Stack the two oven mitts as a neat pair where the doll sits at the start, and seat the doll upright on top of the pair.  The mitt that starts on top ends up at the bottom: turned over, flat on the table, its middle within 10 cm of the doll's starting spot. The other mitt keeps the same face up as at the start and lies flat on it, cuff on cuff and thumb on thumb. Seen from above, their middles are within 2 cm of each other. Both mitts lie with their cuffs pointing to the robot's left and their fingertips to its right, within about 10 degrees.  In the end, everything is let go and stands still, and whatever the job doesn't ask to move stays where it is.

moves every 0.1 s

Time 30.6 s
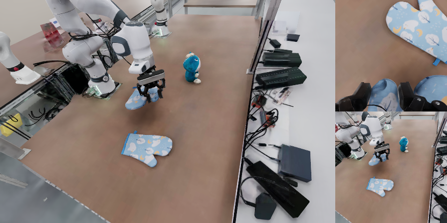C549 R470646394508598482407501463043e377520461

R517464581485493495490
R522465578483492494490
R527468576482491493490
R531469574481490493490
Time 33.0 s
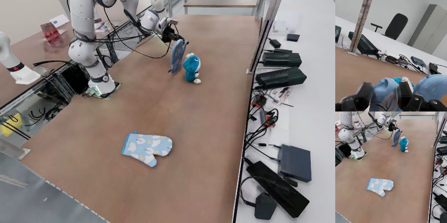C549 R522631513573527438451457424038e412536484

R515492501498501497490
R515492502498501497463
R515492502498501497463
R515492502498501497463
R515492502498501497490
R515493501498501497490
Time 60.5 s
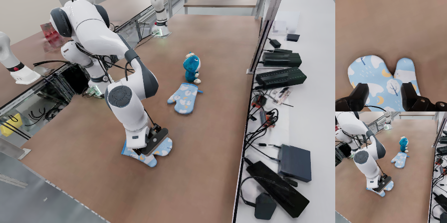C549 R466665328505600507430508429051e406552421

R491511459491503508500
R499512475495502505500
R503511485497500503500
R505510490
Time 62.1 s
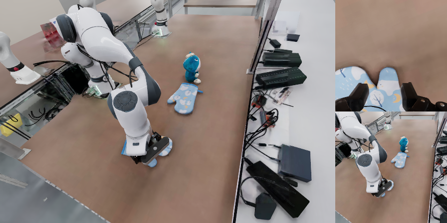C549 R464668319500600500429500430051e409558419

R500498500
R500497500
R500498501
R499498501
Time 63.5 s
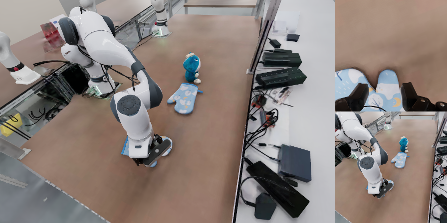C549 R464673319499600500429499429051e410562418

R509545487
R509539488
R508532490
R507522494500501497500
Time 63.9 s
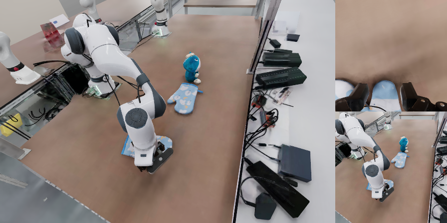C549 R465685317497600500429498429051e412570414

R505516497501501496500
R503509501501501496500
R500504504501501496500
R498503507501501496500
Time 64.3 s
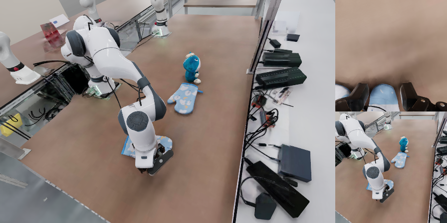C549 R464688317496600500429498429051e413571414

R496503509501501496500
R496503510501501496500
R497503510501501496500
R497503510501501497500
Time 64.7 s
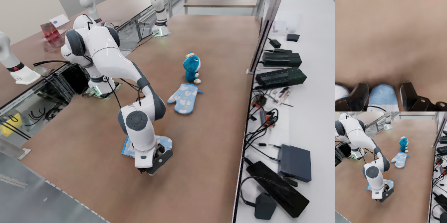C549 R464688316497600499429497430051e412571414

R497503510502501497500
R497503510502501497500
R497503510502501497500
R497503510502501497500
R497503510502501497500
R497503510502501497500
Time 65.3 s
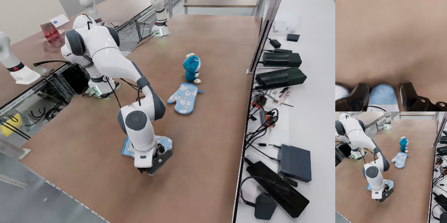C549 R464688316498600499429498430051e412570414

R497503510502500497500
R497503510
R498503508
R499502506
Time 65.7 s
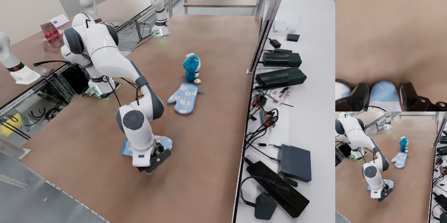C549 R464688318499600500428499431051e412568414

R499502505
R500502504
R500502503
R500502503
R500502503
R500502503
R500502503
R500502503
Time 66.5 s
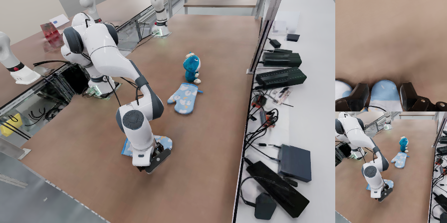C549 R464688318500600500428500431051e412568415

R500502502
R500502502
R500502502
R500502501
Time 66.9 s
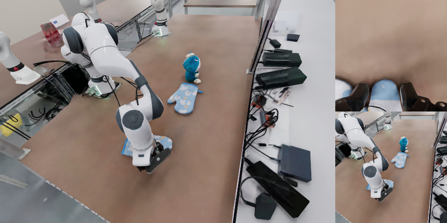C549 R464688319500600500429500430051e411568415

R500502501
R500502501501500500460
R500502501501500500460
R500503502501500500460
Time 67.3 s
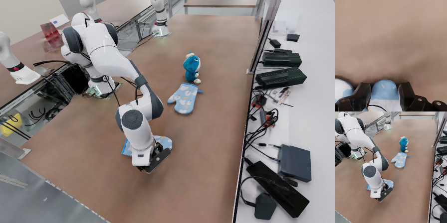C549 R463687318500600500429500430045e411568415

R501504503501500500460
R501504503501500500460
R501504503501500500460
R501504503
R501504503
R501504503
R501504503
R501504503
R501504503
R501504503
R501504503
R501504503
R501504503
R501504503
R501504503
R501504503
R501504503
R501504503
R501504503
R501504503
R501499503
R501493503
R501478503
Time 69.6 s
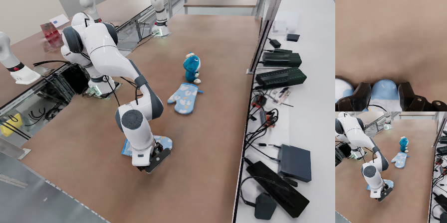C549 R463687318500600500429500430044e411567415

R501462503
R503453512501506500490
R504448522501510501490
R507458544501521502490
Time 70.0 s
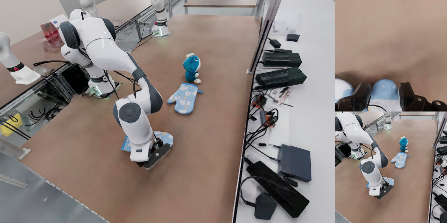C549 R465679322502600501426502433044e410562418

R510470562501530503490
R511481577501537503490
R512487582500540502490
R511489583499542502490
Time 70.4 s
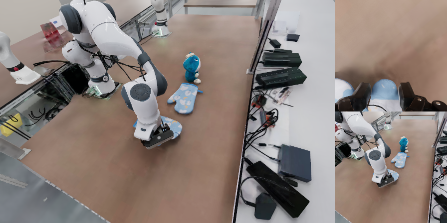C549 R471676344500600504408502460044e412551430

R509489581498544502490
R509487580498544501490
R511487578498544501490
R512486578498544500490
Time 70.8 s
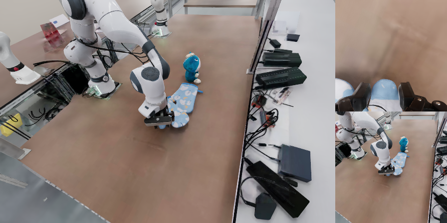C549 R476677370499600504400499500044e413542443

R513486576498545500490
R515486575498545500490
R516486575499544500490
R517486574499544499490
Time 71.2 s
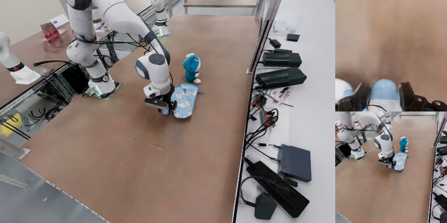C549 R480678396499600505409497541044e411537455

R519487573499544499490
R518487565498541499490
R518486558498538499490
R515486539498530498490
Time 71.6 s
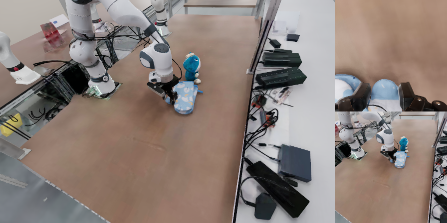C549 R484678419499600505430496571044e409533465

R513485524499523498490
R510485507499515497490
R508485496499510497490
R508485492499507497490
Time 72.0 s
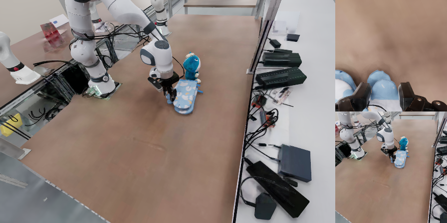C549 R485678424500600505439496579044e408532467

R509485492499505498490
R510485493499504498490
R511486494499504498490
R511486494499504498490
R511486494499504498490
R511486494499504498490
R511486494499503498490
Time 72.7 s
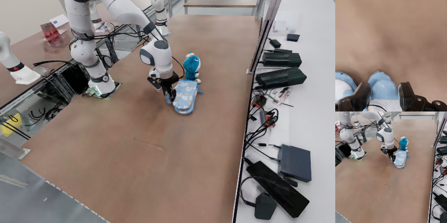C549 R485677424500600505441496581044e407532467

R510487494499503498490
R508490495
R506493496
R505495497
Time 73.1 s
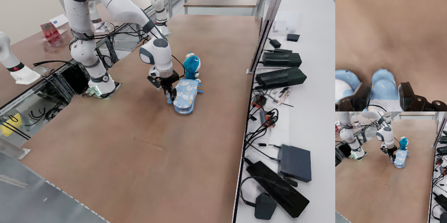C549 R486675423502600504442497582044e406531467

R505496497
R505496498
R504497498
R502498498
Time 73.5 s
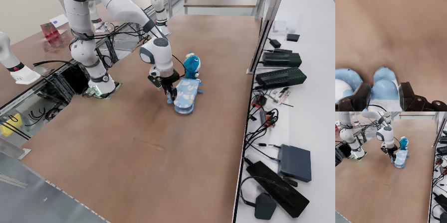C549 R487675423502600504443498582044e406531467

R501499498
R501499498
R501499498
hold
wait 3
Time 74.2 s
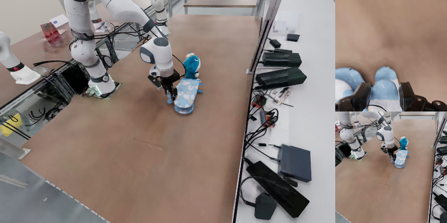C549 R487674423503600504443498582044e406531467

hold
hold
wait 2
R500506499
R500511499
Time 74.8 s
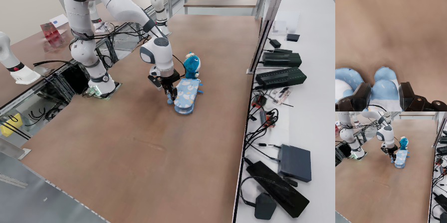C549 R487674423502600504443498582044e407532467

R500518499
R500524499
R503523499
R505520499
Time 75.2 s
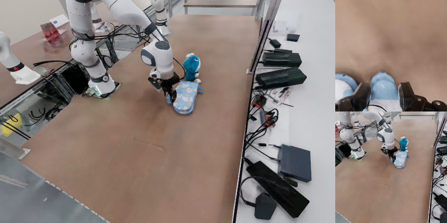C549 R485679423499600504443496582044e409533468

R507514498500499497490
R507508498500499497490
R507505498500499496490
R507503498501499496490
